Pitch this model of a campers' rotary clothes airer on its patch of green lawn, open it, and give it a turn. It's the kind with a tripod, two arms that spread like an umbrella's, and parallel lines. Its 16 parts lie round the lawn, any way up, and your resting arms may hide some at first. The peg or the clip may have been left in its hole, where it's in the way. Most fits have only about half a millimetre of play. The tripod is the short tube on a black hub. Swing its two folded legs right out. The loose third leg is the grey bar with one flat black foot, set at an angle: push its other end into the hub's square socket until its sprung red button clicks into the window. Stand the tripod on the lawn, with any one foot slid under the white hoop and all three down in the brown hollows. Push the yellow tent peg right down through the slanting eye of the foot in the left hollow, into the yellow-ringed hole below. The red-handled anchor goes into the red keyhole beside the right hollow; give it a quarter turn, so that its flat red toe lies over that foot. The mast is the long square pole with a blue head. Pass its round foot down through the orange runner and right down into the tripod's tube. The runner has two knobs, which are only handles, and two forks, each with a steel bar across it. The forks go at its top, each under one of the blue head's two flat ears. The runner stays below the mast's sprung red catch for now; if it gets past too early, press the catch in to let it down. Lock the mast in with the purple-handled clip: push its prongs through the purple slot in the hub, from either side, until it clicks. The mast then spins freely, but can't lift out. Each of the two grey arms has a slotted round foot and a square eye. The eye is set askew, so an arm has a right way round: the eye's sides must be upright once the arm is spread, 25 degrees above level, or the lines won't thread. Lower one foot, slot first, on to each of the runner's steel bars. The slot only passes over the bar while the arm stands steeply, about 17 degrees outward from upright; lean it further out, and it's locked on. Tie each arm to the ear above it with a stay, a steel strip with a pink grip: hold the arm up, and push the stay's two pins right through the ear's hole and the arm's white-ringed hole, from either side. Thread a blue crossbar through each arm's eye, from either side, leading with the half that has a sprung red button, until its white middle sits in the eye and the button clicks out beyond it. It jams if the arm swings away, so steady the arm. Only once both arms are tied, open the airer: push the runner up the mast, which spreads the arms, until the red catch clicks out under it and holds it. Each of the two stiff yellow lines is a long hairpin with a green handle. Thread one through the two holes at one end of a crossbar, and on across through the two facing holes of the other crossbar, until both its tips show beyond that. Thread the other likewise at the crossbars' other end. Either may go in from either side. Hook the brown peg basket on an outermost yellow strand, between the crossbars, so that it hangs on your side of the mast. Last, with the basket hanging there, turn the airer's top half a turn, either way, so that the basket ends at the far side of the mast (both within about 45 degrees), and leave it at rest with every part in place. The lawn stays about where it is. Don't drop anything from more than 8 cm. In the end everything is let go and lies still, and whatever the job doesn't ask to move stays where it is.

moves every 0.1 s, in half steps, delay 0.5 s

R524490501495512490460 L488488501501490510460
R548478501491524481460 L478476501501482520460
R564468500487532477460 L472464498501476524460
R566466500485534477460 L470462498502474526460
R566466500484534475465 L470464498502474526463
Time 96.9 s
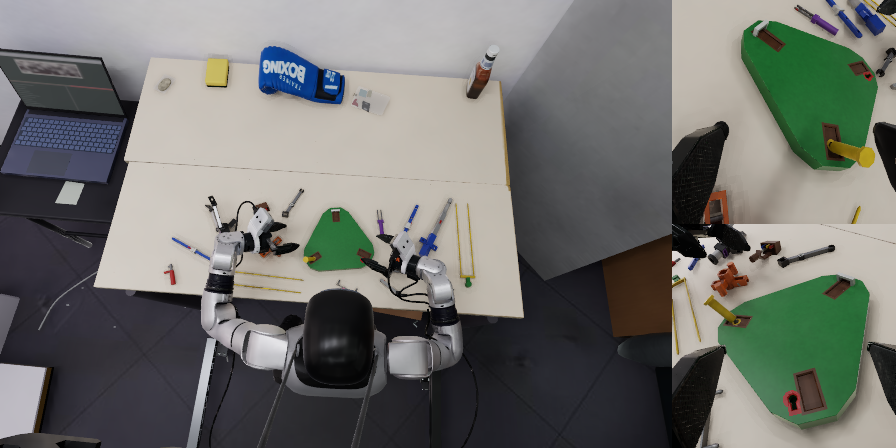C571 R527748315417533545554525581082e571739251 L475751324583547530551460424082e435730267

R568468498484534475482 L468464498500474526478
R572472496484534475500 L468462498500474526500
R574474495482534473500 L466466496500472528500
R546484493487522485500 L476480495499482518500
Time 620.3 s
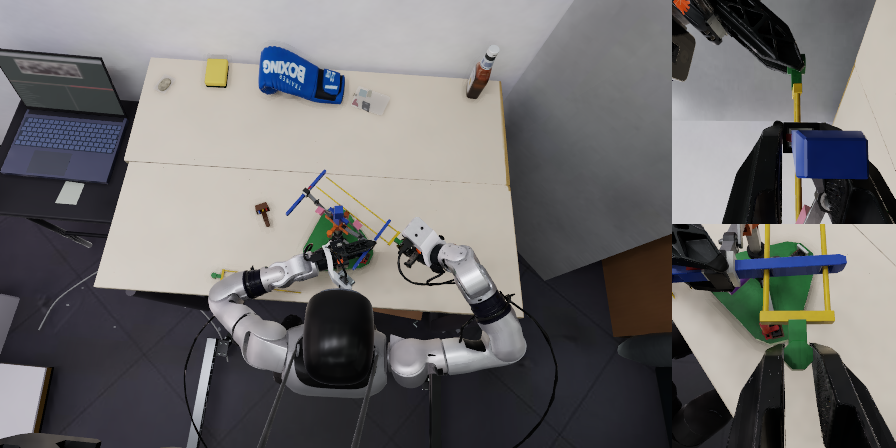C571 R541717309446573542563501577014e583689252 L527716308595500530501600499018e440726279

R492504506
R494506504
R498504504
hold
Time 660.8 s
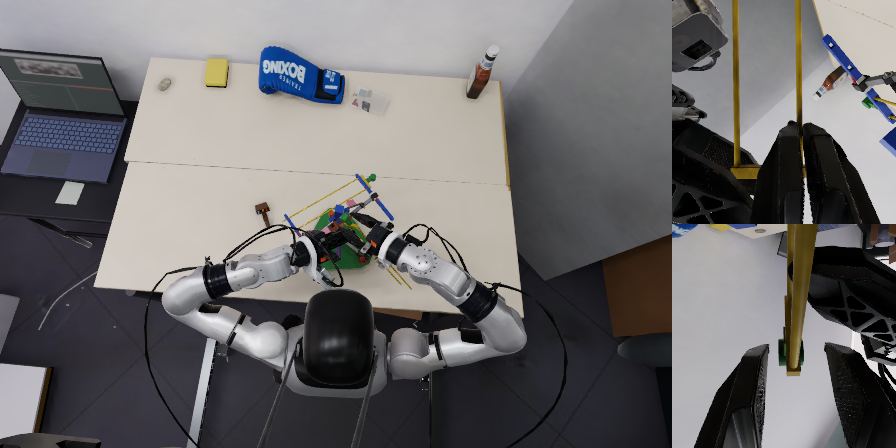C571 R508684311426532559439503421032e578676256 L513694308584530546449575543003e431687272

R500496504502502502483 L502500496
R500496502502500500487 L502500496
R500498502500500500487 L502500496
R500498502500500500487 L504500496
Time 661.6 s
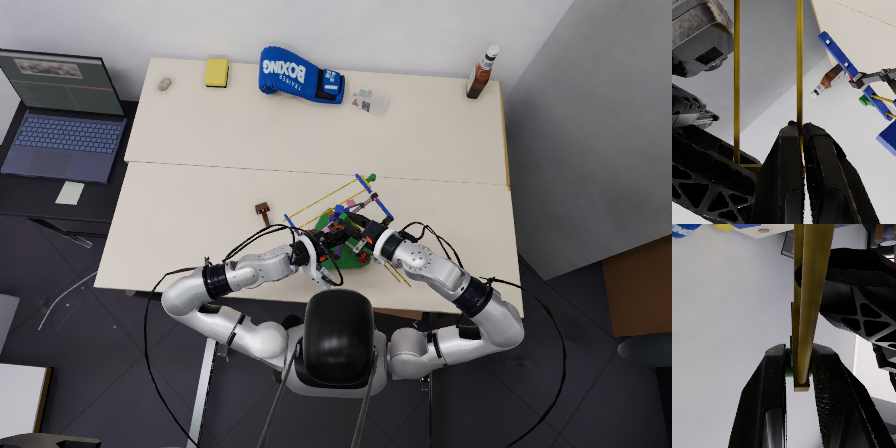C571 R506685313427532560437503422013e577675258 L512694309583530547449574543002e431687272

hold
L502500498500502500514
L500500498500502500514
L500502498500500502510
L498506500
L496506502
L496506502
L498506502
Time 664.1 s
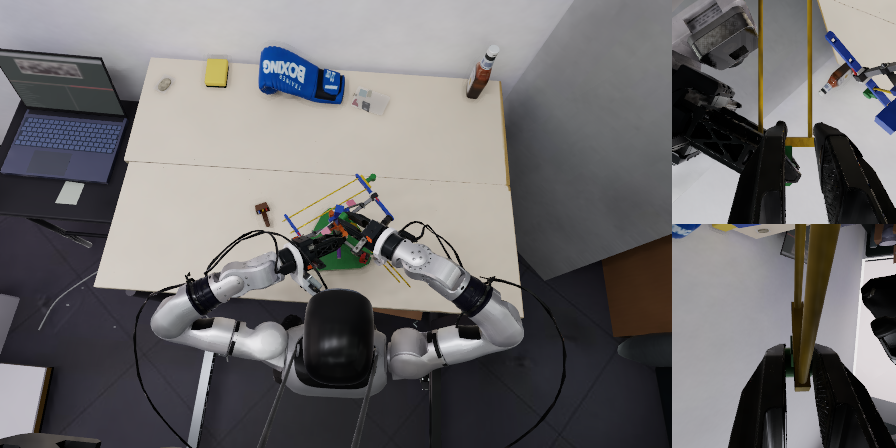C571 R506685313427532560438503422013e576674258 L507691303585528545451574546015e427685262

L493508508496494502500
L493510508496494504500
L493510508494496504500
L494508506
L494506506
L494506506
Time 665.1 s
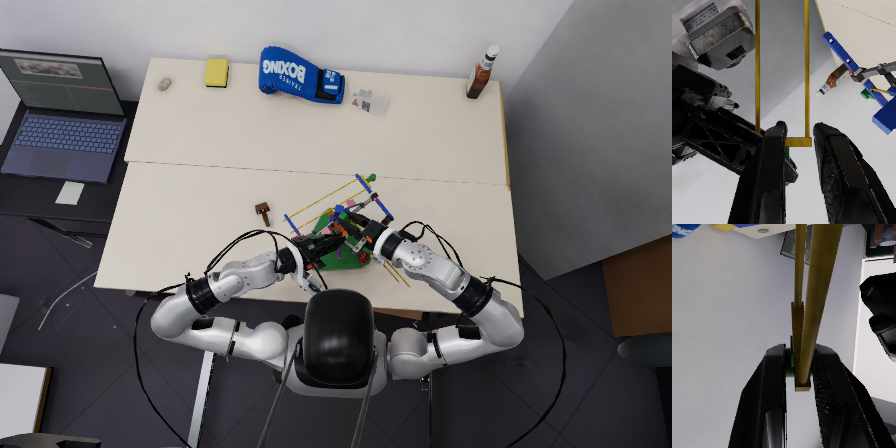C571 R506684313427532560438503422013e576674258 L507691304584529545450574545015e427685262

L496504504
L496504504
L496504504
L496504504
L496504504
L496504504
L496504504
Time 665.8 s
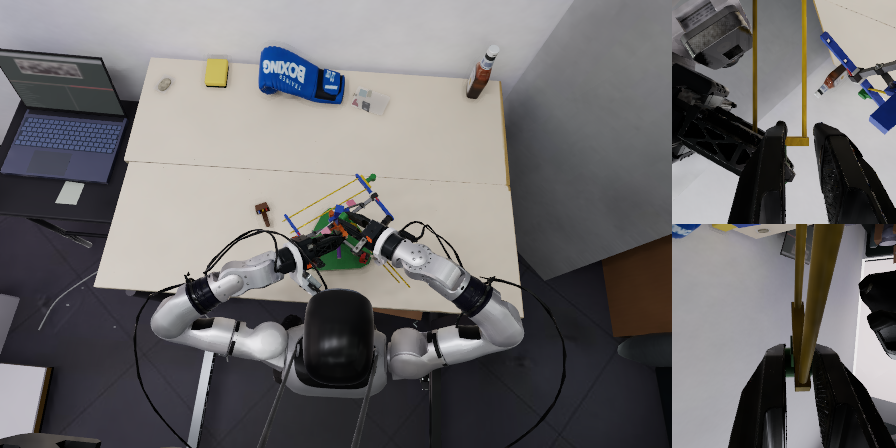C571 R506684313427532560438503422013e576674258 L506691304584530545450574544015e427685262

L496504502
L496504502
L498502502
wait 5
R523492483 L490498501490498499520
R546482465500500502490 L480492501482496497520
R559480456 L474490500476498495511
R561504474493506510490 L480488501470498494500
R570518498487512521490 L484490505464498494500
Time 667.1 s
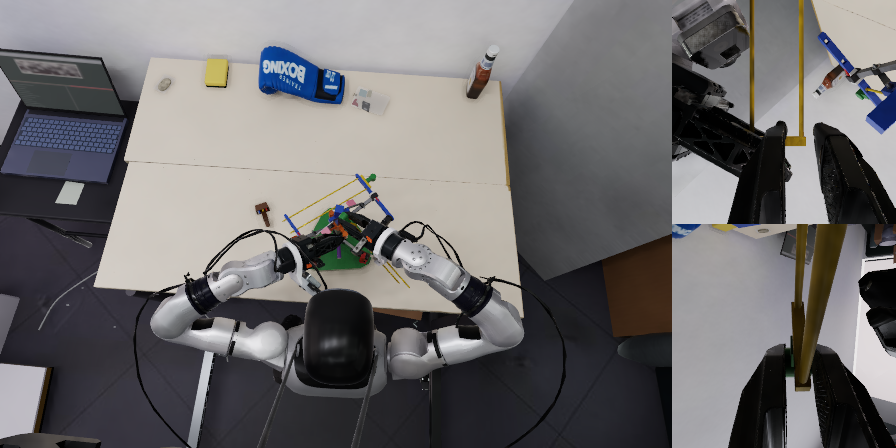C571 R506684313427532560438503422013e577676257 L506692304584530546449574544015e427685262

R544520505489510515490 L492492504474500496500
R539530518489510515490 L492494506474498496500
R544534529487514523490 L493494508468498496500
R559536540486520533490 L493490512462498494500
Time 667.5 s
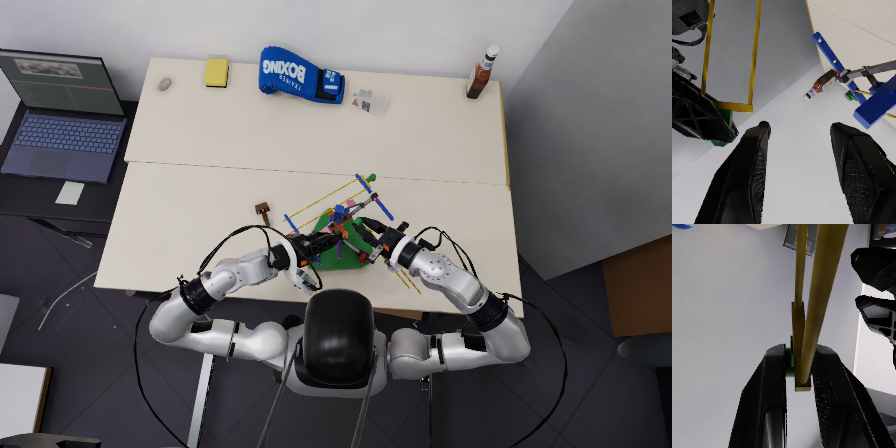C571 R516680307427528562436501423013e581681251 L503690305583534544450580532034e427685261

R555536541486520535490 L493490512459496492500
R555536543488522535490 L493490512459496492500
R553534543488522535490 L493490514457496493500
R553532543488520535490 L493490514457496493500
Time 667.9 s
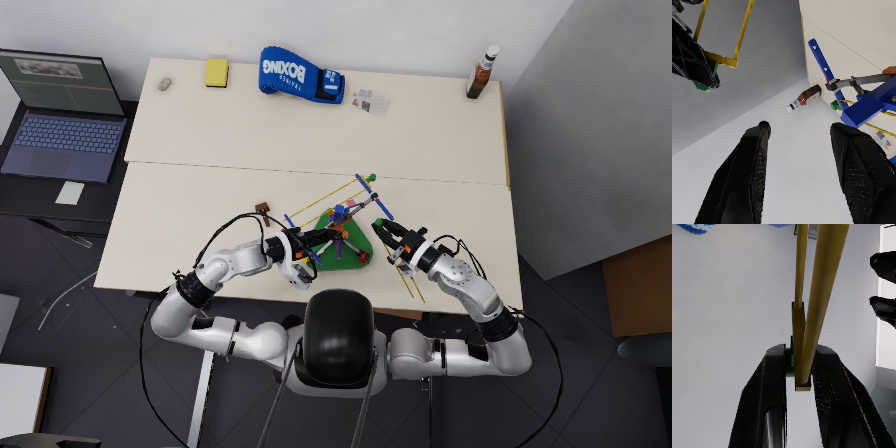C571 R526683310429521567430486430013e584688245 L501689306583540538451586516034e428685264

R557532545488520537490 L493492514459496492500
R561532546488522539490 L495494514459496492500
R559530544486522539490 L495496514459496492500
R559530544486522539490 L495498514459496490500
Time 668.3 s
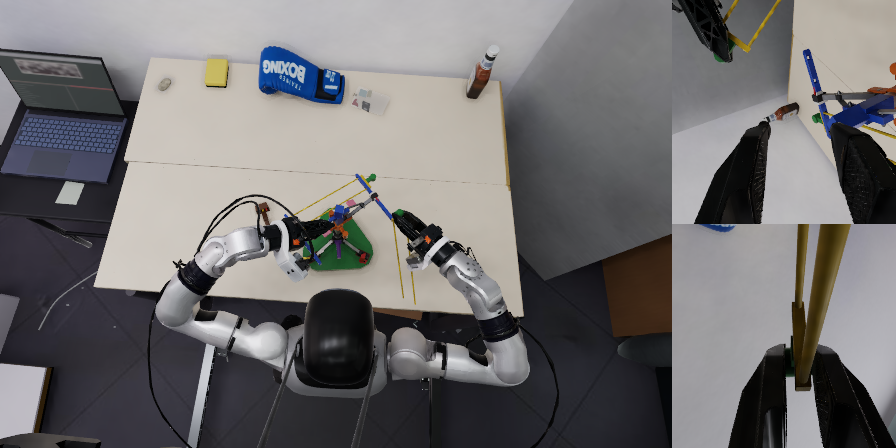C571 R537689318436511576426465443013e584692242 L500688309584546529454588493034e430685269

R561530546486522539490 L495498512461496490500
R563532546488524541490 L495502512461496492500
R565530546488524541490 L495504512459496492500
R544518529494516526490 L497502508474498494500
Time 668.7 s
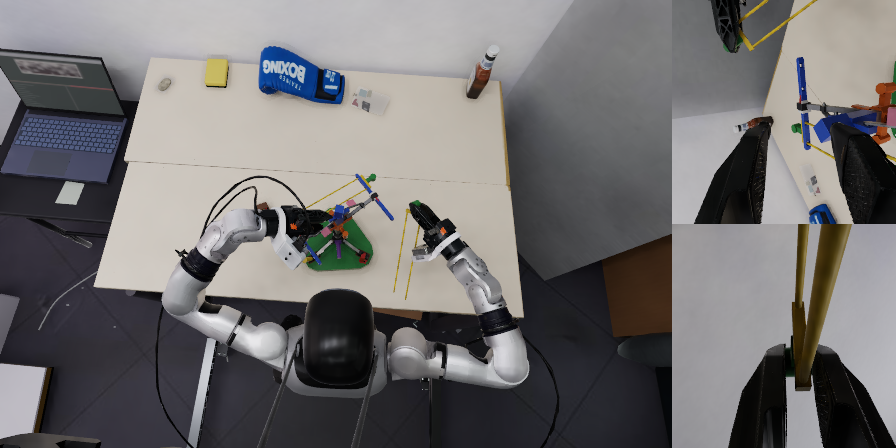C571 R548694326445504584428446456013e584692243 L499688312585550519457585469034e432686273

R544516531494516526490 L497502508474498494500
R548522535492518531490 L497506508472498494500
R538518530493514524490 L498502506478498495500
R546516529494516528490 L498504506476498495500
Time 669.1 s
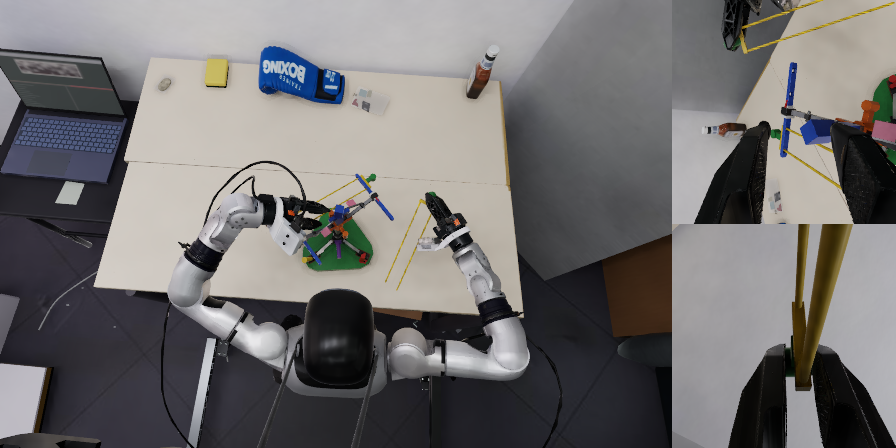C571 R558700334457500590437428471013e584690247 L498689315586550509462576447034e433686277

R552520535492518533490 L498508508470498494500
R538518528492514527490e498508526 L498504506478500493500
R544514529494516528490e499512524 L497506508476498493500
R546508537496518532490 L498510508472498494500
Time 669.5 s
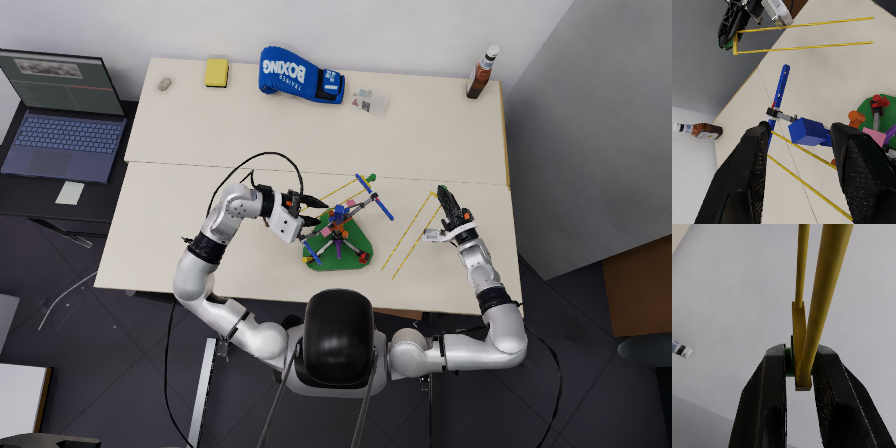C571 R566704340466499594446418480013e583688253 L497691317588548503466567434034e435687279

R534494532499514524490 L500506506478498495500
R542502529498516526490 L498508506476498493500
R550514535494518532490 L498512508472498494500
R559522540492522537490 L499518512463498492500
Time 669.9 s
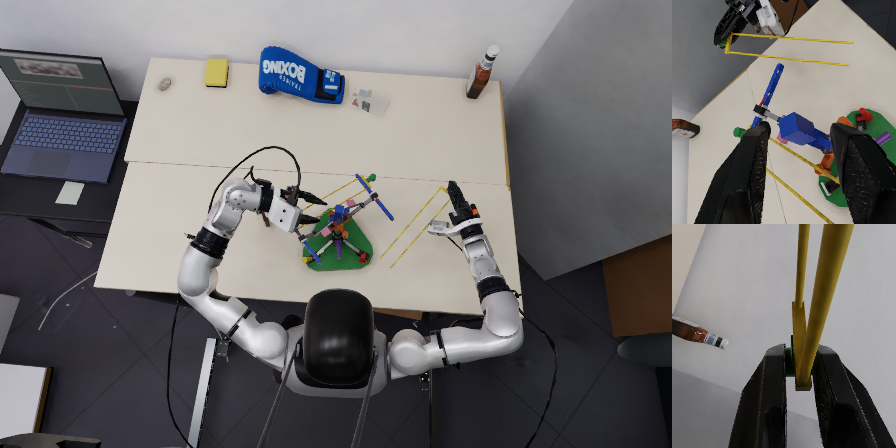C571 R574710344476502597458410491013e582688259 L497693319589546497468556424034e436688282

R556512539494522536490 L499516514463498492500
R542502523499516524490 L498508508476498493500
R531500518499512520490 L498508508476498493500
R525502514499510518490 L500512508471498492500
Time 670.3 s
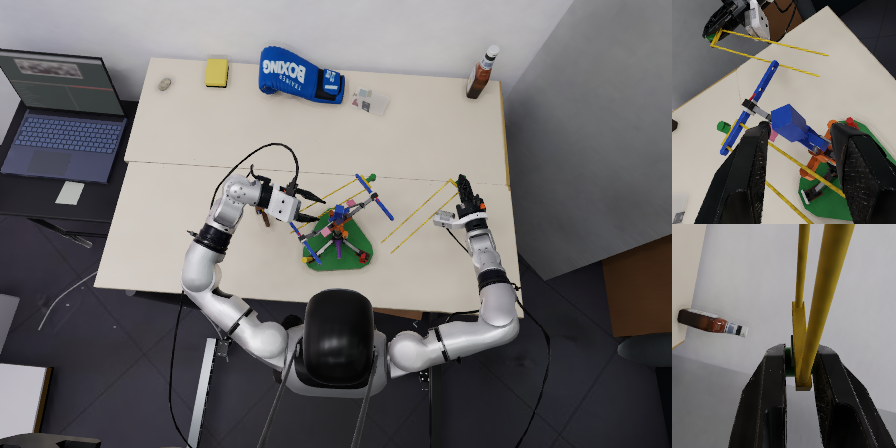C571 R581712351485503599471404498013e581690264 L497697321590542491472542414034e438690284

R521504515497510518490 L507518512467498492500
R517502511499508514490 L509514511469498492500
R512500507501506512490 L508508507478498493500
R508500505500504508490 L508504503486498495500
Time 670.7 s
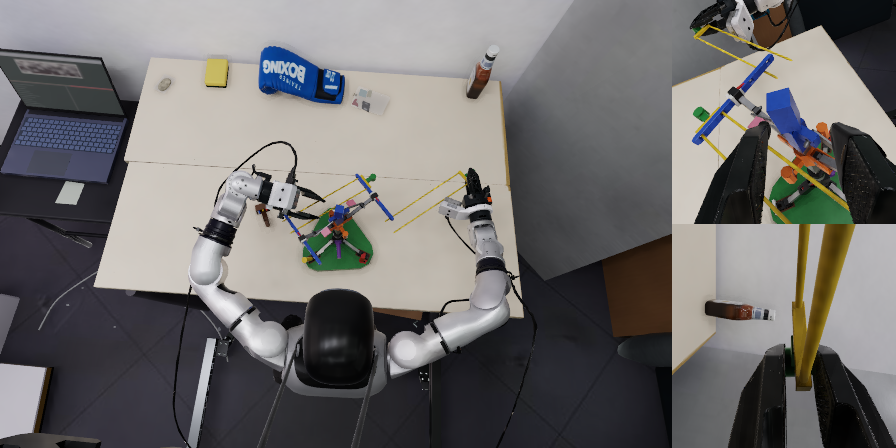C571 R589715356495505600486401504013e579693270 L496701323592537485474525407034e440692287

R506498504500504508490 L512500499490500497500
R504498504500504506490 L516500499492500497500
R504500502500504506490 L516500499494500496500
R504500502500504506490 L514500499494500496500
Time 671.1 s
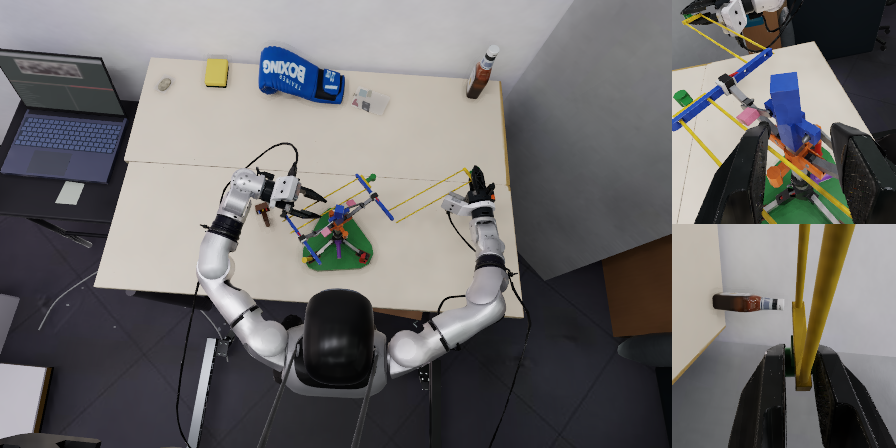C571 R591717358499506600494400506013e579695272 L497706325593530481478507403034e443695290

R504500502500504506490 L514498497494502496500
L510494497
L506492498
L504490498
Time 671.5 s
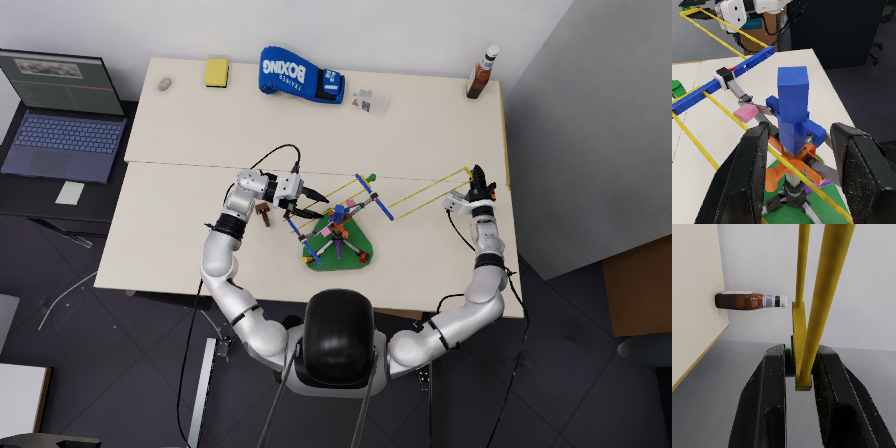C571 R592717359500507600497400507013e578695273 L499708326594528480479500402034e444696291

L504490498
L504490498
L504490496
L504490496
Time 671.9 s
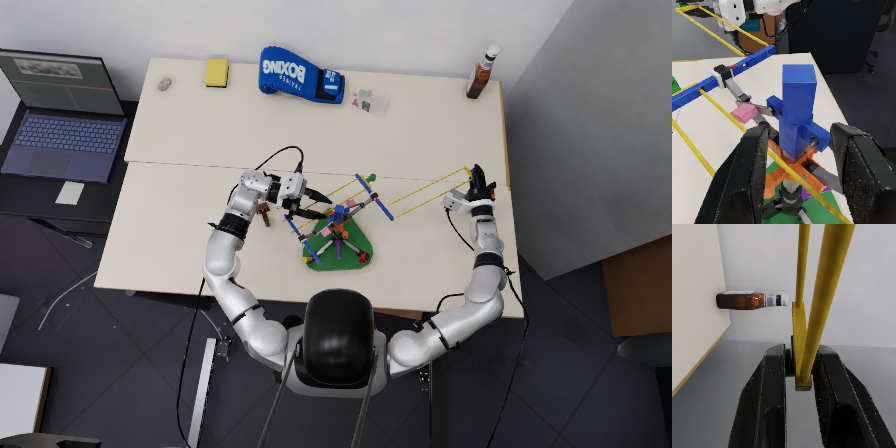C571 R592717359501507600499400507013e578695273 L500709326594526479479496402034e445697291

L504488496
L502488496
L504488496
L504488496
